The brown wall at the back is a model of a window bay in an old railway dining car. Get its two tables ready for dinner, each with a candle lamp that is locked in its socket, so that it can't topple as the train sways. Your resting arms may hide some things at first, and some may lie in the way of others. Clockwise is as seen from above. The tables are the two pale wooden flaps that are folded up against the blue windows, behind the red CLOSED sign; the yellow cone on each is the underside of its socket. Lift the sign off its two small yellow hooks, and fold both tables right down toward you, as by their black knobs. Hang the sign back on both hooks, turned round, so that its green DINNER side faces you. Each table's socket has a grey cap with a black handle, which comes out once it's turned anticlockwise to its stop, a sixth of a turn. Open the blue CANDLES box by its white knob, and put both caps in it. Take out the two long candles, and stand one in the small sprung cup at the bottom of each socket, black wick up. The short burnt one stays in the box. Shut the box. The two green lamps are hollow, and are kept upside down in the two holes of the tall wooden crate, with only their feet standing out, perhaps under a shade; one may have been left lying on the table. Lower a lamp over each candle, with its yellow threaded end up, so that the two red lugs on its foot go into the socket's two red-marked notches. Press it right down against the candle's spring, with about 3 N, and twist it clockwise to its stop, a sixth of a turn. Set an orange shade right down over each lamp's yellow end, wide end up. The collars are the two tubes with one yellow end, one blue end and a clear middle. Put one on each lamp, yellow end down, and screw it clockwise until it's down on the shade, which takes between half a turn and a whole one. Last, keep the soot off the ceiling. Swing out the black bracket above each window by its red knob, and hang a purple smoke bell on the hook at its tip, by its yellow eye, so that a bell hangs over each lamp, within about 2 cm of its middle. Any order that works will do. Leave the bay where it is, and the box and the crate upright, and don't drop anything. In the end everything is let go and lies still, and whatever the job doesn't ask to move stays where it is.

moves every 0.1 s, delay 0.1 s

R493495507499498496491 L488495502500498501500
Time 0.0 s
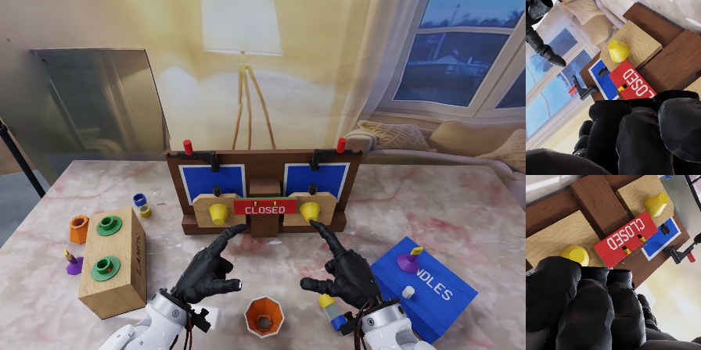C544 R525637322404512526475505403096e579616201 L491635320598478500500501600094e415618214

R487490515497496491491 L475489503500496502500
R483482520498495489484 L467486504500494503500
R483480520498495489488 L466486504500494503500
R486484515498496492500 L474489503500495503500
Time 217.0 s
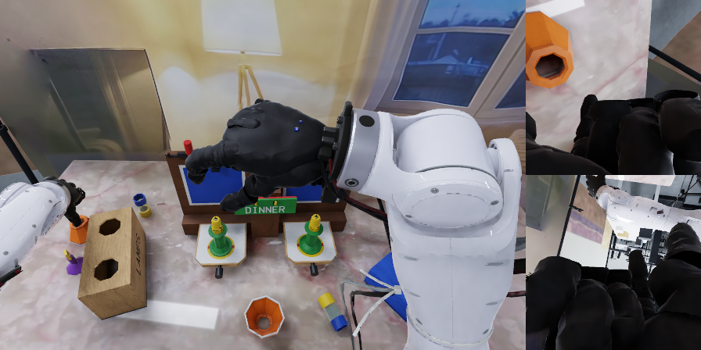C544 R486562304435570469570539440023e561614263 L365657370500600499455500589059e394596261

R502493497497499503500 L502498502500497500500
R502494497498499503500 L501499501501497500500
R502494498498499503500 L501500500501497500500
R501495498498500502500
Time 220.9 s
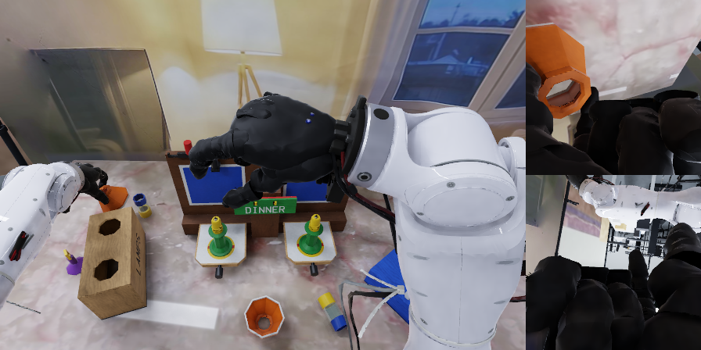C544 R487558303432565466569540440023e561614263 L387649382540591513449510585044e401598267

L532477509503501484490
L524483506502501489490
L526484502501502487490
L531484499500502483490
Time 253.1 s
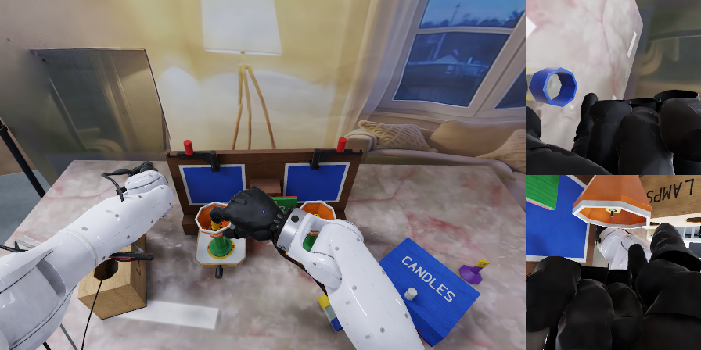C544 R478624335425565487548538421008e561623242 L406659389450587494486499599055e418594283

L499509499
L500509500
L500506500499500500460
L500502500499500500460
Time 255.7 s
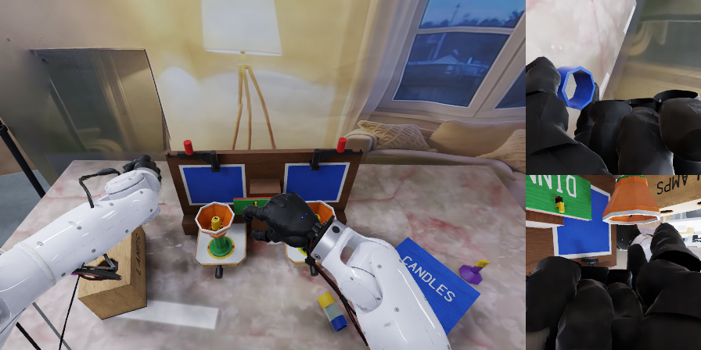C544 R495621332415552493531537412009e566624229 L412647385461592509496489599029e402592274

R538499496495508507500 L514473482505506496490
R538498496495508507500 L514476479504505497490
R538498495495509507500 L515478476503504499490
R538498496495509507500 L516481475501504499490
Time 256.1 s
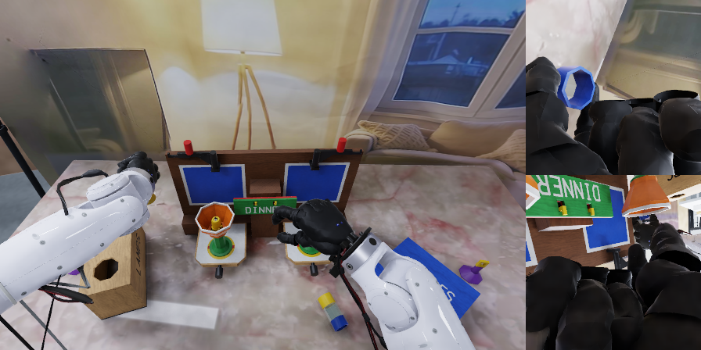C544 R509619330409541499516534407009e569623220 L416637377466593517503483598029e393590266

R538498495495509507500 L520483475500505500490
R538498495495509507500 L521485475499504502490
R537499494495508507500 L523488474498504503490
R537499494495508507500e509493480 L526488478497504504490
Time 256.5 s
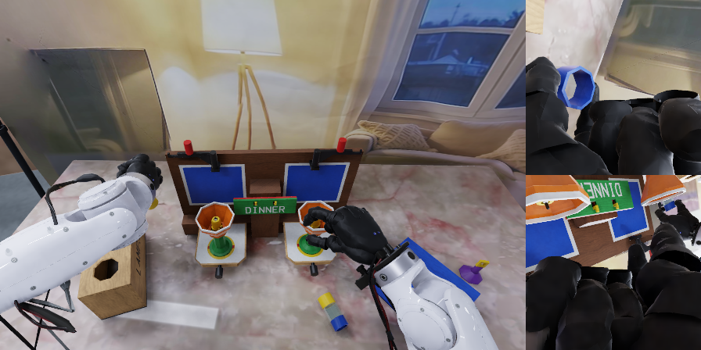C544 R524617328405530508501529404009e571621211 L423630367466592518507483598029e388587262

R538498495495509507500e509492480 L529488481496504504490
R538498494495509507500 L532487484496504504490
R538498494495509507500 L532484487496504504490
R538498494495509507500 L533482489496504503490
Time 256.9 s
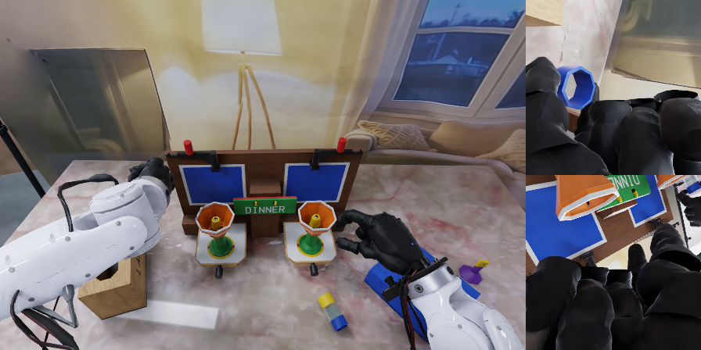C544 R539615326404520518487522403009e573619204 L433625359460591514512490599029e389587264

R537498494495508507500 L532479491497504503490e515508514
R537498493495508507500 L533479492498504502490e517509515
R537498493495509506500 L533480493498503501490
R537498493495509506500 L532480493498502502490
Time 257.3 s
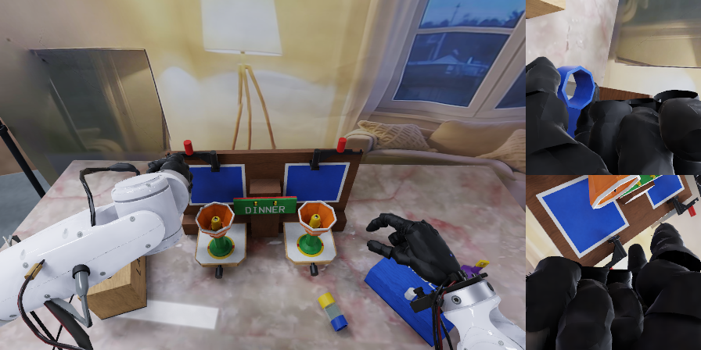C544 R553613323405510528473514405009e574616198 L445618354456589511517496599029e395590269

R522499496497505504500 L535485495499502502490
R508501498 L538491496499503501490
L535495496499502502490
L521497498
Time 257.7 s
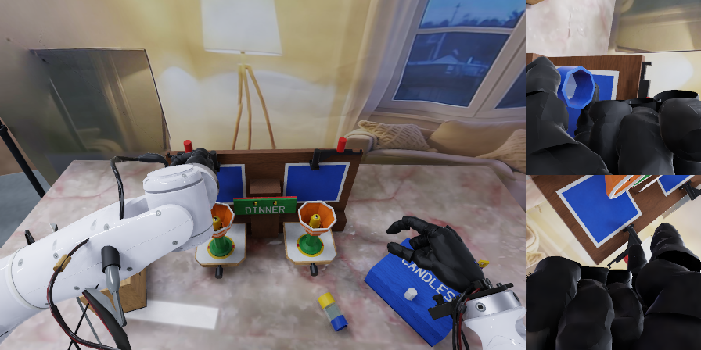C544 R560613322406507533467509406009e574615195 L458613352454588510519499598029e404592276

L518501499
L516503500
L518504499499501501490
L514503499
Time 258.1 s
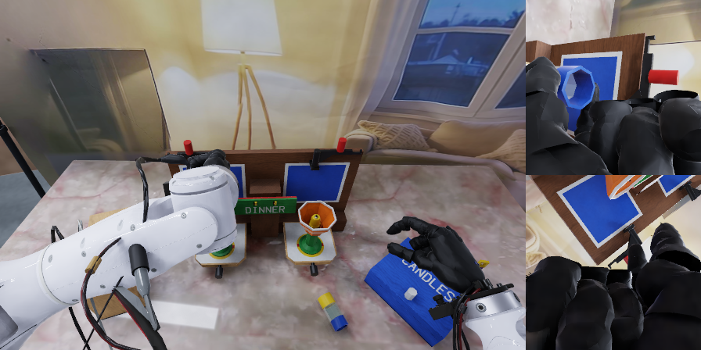C544 R560613322406507533467509406009e574615195 L465613351453588510519499598029e410593280

L511502500
L509501500
L508501500
L509502500
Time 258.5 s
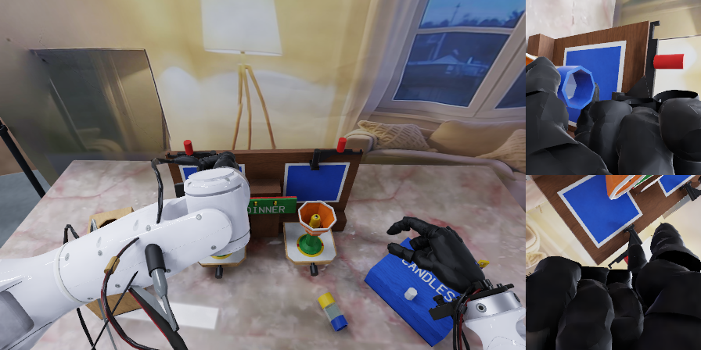C544 R560613322406507534467509406009e574615195 L469614350452587510520500598029e414594281

L509502500500500501490
L508501499
L504500500
L501500500
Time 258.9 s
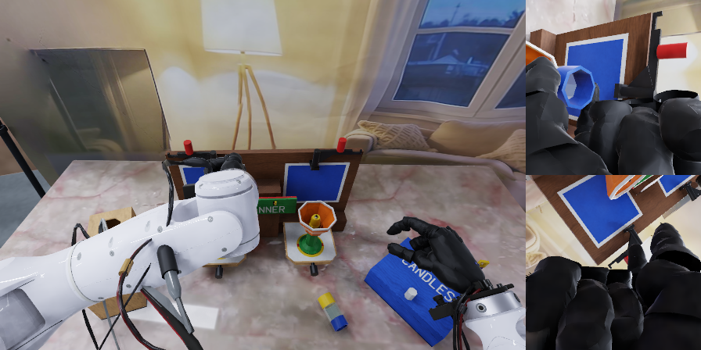C544 R560613322406507534467509406009e574615195 L472614350452587509520500598029e416595282

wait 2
L500507500501501501490
L500513500502502501490
L499519498
L499518499
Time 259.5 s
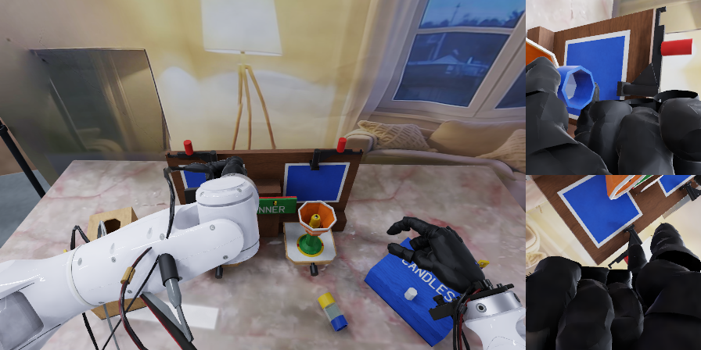C544 R560613322406507534467509406009e574615195 L472617350452587512521498598029e416595281

L499515499
L499512499
L499510499
L500509500
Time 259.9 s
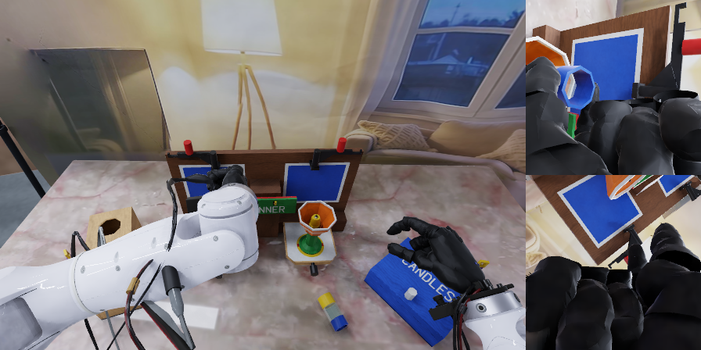C544 R560613322406507534467509406009e574615195 L472621350451587512522498598029e415597280

L500509500
L500510499
L500510499e502508494
L500506499e502507495
